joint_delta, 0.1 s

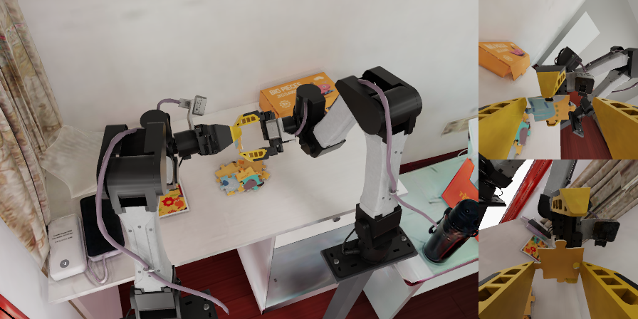R joints 8 106 35 66 -81 -49, 303 -32 161, 1 100 0, 72 -1 70, 59. L joints -15 107 41 69 76 -48, 310 -11 187, -2 -100 1, -71 2 70, 94. Camera -301 187 852, 61 -21 -77, -33 -94 0

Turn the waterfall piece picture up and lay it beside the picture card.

R500499496503499501494 L489523479500479522500
